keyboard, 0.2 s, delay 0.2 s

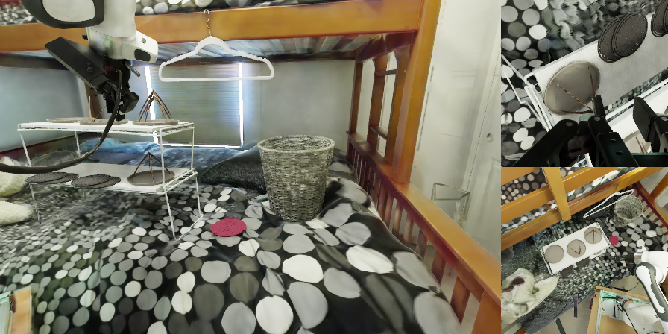R -344 64 681, -34 82 46, -76 -53 37, 33. Camera 587, -1 31 95, 100 2 0

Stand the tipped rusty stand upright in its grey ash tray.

> a11 r3 w16 i3 q1 j1 x1
